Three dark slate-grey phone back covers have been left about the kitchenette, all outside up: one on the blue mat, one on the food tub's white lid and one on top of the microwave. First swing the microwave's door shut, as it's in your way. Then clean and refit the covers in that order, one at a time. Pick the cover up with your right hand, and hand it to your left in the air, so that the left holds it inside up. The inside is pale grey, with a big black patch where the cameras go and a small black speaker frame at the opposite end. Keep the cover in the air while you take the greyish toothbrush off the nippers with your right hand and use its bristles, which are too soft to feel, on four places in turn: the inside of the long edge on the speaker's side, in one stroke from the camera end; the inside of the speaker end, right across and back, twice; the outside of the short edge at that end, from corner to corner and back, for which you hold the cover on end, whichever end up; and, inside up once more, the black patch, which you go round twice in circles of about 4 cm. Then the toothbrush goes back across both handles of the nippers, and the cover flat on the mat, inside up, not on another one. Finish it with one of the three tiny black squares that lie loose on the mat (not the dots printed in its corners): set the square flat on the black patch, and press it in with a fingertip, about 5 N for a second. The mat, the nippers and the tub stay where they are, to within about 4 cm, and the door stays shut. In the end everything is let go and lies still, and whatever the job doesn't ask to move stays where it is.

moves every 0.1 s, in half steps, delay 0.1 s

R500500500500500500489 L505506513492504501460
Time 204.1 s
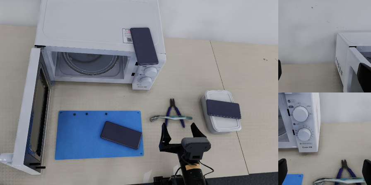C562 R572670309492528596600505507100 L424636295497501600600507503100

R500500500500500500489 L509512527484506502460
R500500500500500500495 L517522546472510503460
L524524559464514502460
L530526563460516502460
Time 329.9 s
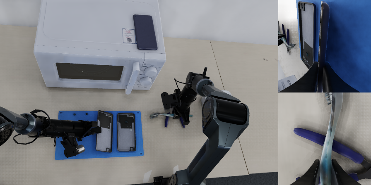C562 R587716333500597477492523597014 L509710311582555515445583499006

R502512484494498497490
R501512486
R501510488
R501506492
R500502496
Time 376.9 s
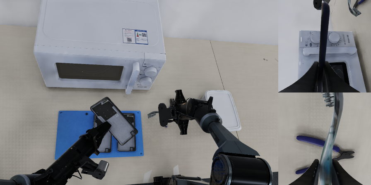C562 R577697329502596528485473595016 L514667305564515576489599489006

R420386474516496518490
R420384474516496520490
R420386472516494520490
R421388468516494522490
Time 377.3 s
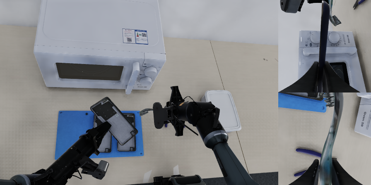C562 R564679325492593536483463591016 L514667305564515576489599489006

R423402464514492520490
R426414460514490518490
R439438464511490513490
R457456471507492507490
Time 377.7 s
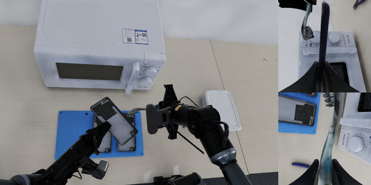C562 R551665319480588542481454587016 L514667305564515576489599489006

R470470479506494505490
R477474486506496503490
R485476490506496503490
R489478493506498503490
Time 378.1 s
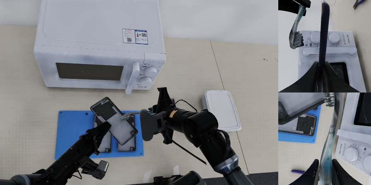C562 R546662315477587543478452585016 L514667305564515576489599489006

R489480493506498503490
R487480493506498503490
R487482493506498503490
R489482491506498503490
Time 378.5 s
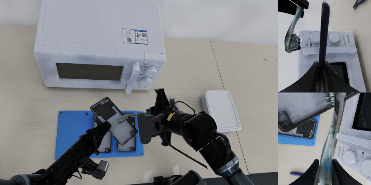C562 R543661314475586544476451584016 L514667305564515576489599489006

R494482495
R498486498
R500488500
R502488500
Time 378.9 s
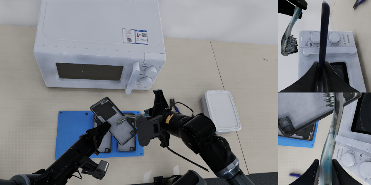C562 R542661313474586544475450583016 L514667305564515576489599489006

R502488502
R502488502
R502488502
R502490502
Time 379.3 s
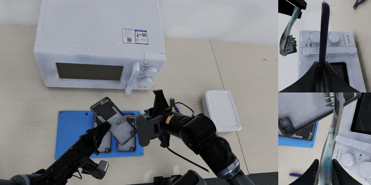C562 R542660313474586545475449583016 L514667305564515576489599489006

R500494502
hold
hold
hold
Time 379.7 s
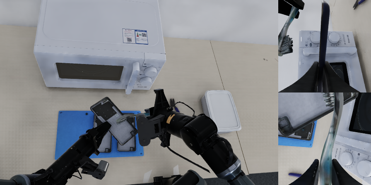C562 R542659313474585546476449582016 L514667305564515576489599489006

hold
R492506521498504502490
R484512543498508502490
R474518558500510504490
R465526565499512506490
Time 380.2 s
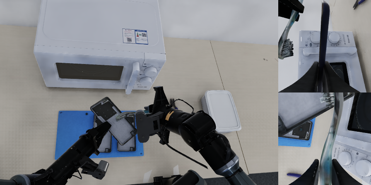C562 R542659315475585546477449583016 L514667305564515576489599489006

R463530565499510508490
R463536565499510510490
R464536561499508510490
R464540557499508510490
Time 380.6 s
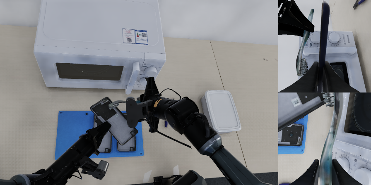C562 R536666326476586545483450585016 L514667305564515576489599489006

R470538541499506510490
R477536528499504508490
R489524511499502506490
R500518498
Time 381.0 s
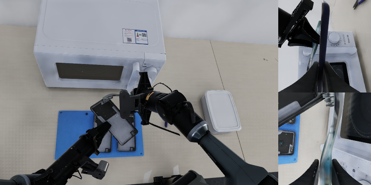C562 R532670332474585546486450586016 L514667305564515576489599489006

R520514478498500500490
R534510461
R547504449502500498490
R552506439500498496490
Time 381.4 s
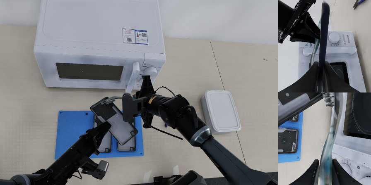C562 R535671329474585546487449585016 L514667305564515576489599489006

R557508435
R559508434497498494490
R557508433497498494490
R557508433497498494490
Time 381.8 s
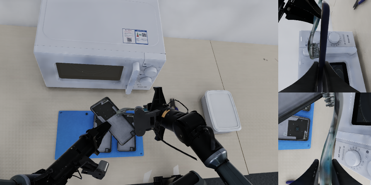C562 R545670319476584548485448584016 L514667305564515576489599489006

R553510437496498496490
R546512440496496496490
R533514455496496498490
R519514470
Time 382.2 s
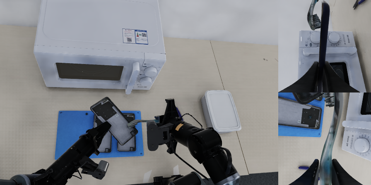C562 R554670311478585549484448584016 L514667305564515576489599489006

R496510479496492500490
R478508482498486500490
R456502475500476502490
R443498472502470502490
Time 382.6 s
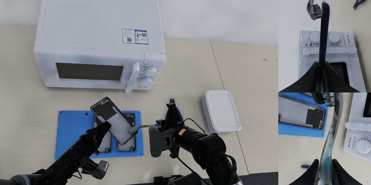C562 R553669307475584548479447582015 L514667305564515576489599489006

R442496474502470502490
R446494478504472502490
R465494488504482502490
R478496498504492502490
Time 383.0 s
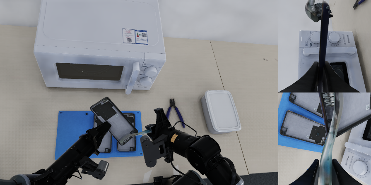C562 R544669302467584543466447577015 L514667305564515576489599489006

R501500508502504500490
R517502514500512500490
R538508522498522500490
R554512526496528500490
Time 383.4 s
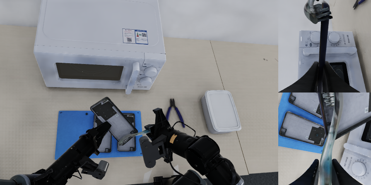C562 R545669303468584544468446578015 L514667305564515576489599489006

R556514522494528499490
R549518513494526499490
R530516503494516499490
R514514497494508499490
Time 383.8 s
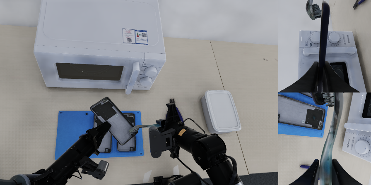C562 R554669308477584549481447582015 L514667305564515576489599489006

R493510491496496502490
R477508486498488502490
R456504479500476502490
R440498474502468502490
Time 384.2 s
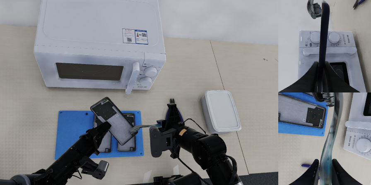C562 R553669307476584548479447583015 L514667305564515576489599489006

R440496474502468502490
R444492478504472502490
R463492490504482502490
R478494500504492502490
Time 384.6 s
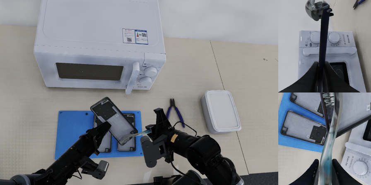C562 R544669302467584543465447577015 L514667305564515576489599489006

R501500510502504502490
R516506516500512500490
R538510522498522500490
R554514526496528500490
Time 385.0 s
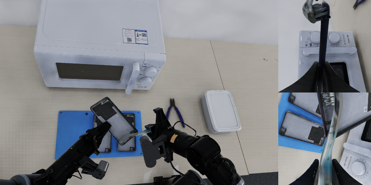C562 R545668303468584544468446578015 L514667305564515576489599489006

R554516522494530499490
R549520513494526499490
R530518503494518499490
R514516497494508499490
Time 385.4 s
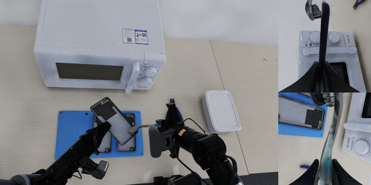C562 R554669308477584549481447583015 L514667305564515576489599489006

R502484496
R500452496496498500490
R500442498498496500490
R488436501500492500490 L500500500478496476494
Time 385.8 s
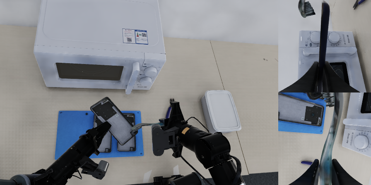C562 R556664308478585549482447583015 L514667305564515576489599489006

R476434502500490500490 L498500500459492452494
R472434503500492502490 L500500500448490436494
R459442508502490500490 L500500500441488430494
R447450511502488498490 L500500500439486427494
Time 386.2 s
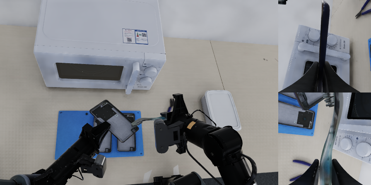C562 R553653308475583550479445581015 L514667305564515576509596473006

R442458514502490498490 L500500500443488430494
R444470514502492498490 L500498500446488434494
R450484513502494498490 L500498500452490441494
R459492510500494498490 L500498500459492450494
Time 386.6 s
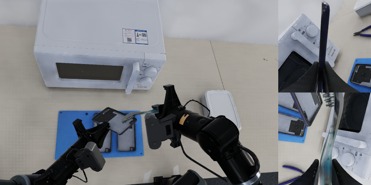C562 R543644310471582550473443578015 L514667305563516576548568445006

R465496508 L502498500466492456494
R469498509500496498490 L502498500471494465494
R477500506 L502496500481496474494
R481502506502496498490 L502496500477494471494
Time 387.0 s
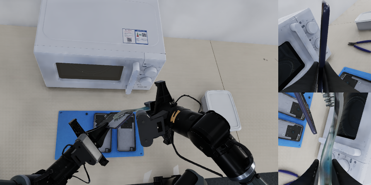C562 R538643311471582550471443577015 L514667305563516576564544437006

R481502506 L502496500472494463494
R479502508502496500490 L502496500466492456494
R475502510502494500490 L502496502462492454494
R475500510502494500490 L500496502466492456494
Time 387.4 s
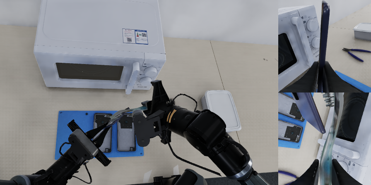C562 R536643312471582550470443576015 L514667305564516576573521434006

R481500508 L502496502479494472494
R487500507 L502494502489498485494
R489502507 L502494502497500494494
R489502507 L502494502
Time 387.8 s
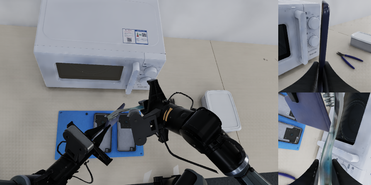C562 R534643312471582549468444576015 L514668305564516576576502435006

R489500505 L502494502
R494500503 L502494502
R496500504 L502494500
L502496500
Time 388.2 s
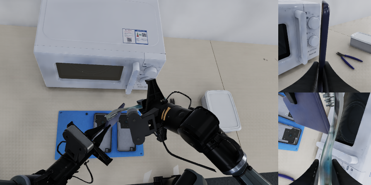C562 R533643313470582549468443576015 L514668305564516576576502435006

L502496500
hold
hold
hold
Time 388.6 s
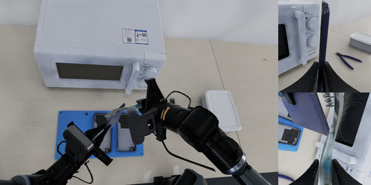C562 R533643313470582549468443575015 L514667304564516575576502435006

R496516498502498500490
R492528497504496498490
R492536495
R496536496
R506522499
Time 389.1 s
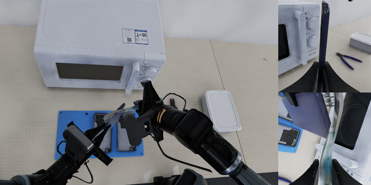C562 R531647313470581550465442573015 L514667305564516575576501435006

R512512503500506502490
R533506513500514502490
R550506523500522502490
R559508530498528500490
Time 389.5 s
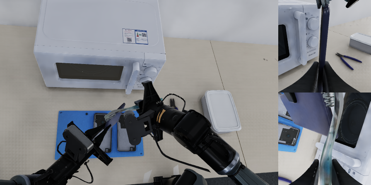C562 R533648315472581552469441574015 L514667305564515575576501435006

R559508530498528500490
R548508523498524502490
R537508516496518502490
R519508506496510502490
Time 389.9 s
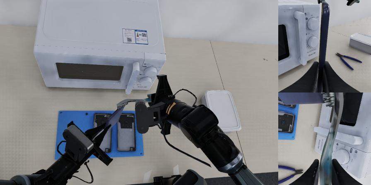C562 R542648321480580556480441578015 L514667305564515575576501435006

R508508499
R493508489498496502490
R482508482498492502490
R465506470498482502490
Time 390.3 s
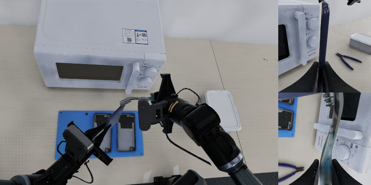C562 R544648322481580556481441578015 L514667305564515575576501435006

R452506461498476502490
R448506457498474502490
R448506455498474502490
R465506466498482500490
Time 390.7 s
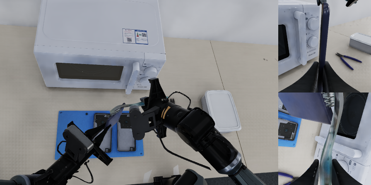C562 R535648316473580553470441575015 L514667305564515575576501435006

R480506478498490500490
R495488489 L500500500529506535494
R503472494 L500500500557512568494
R508486503496504500490 L500500500579516594494
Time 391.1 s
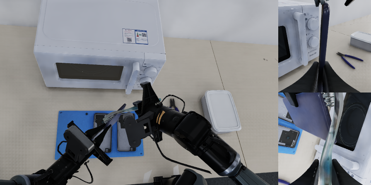C562 R531648313469580551465441573015 L514667305564515575576505435006

R511510511494506497490 L500500500586518603494
R512542517490510497490 L500500500588518605494
R510560521488512497490 L498502500588518605494
R508580523488512499490 L498502502588518605494
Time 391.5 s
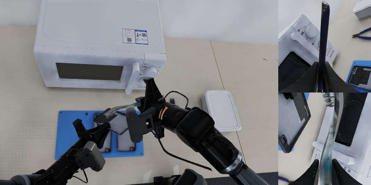C562 R532647316470580552468440574015 L515667304564515575541576450006

R508590523488512499490 L498502502588518605494
R507566513490510499490 L496502502559512572494
R505564509492508501490 L498502500530506537494
R505572507492510501490 L496502500511500513494
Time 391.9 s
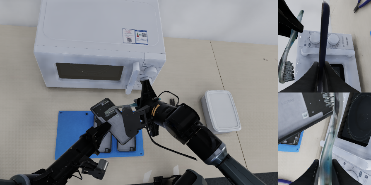C562 R533658320475583549470445578015 L515667304564515575494599485006

R504568502494508501490 L496502502
R500554498496506502490 L496502502
R484528494498498502490 L496502502
R469512493500492502490
